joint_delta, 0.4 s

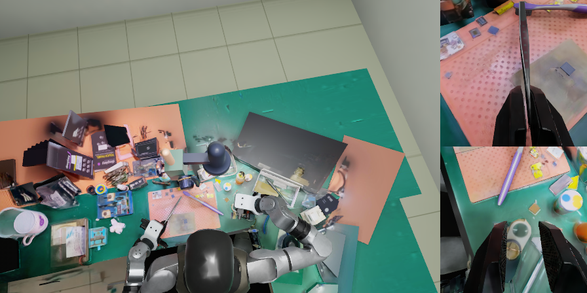R joints -27 -76 11 -46 51 56 45, 192 -90 114, 11 61 -78, 99 -17 1, 25. L joints 51 35 27 -53 -26 30 -34, 140 181 52, 65 -39 -65, -51 -86 1, 3. Camera 78 -13 1127, 32 -2 -95, -2 -100 1

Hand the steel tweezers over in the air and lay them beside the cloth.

R501477512510520475491501 L511422479602536422521497
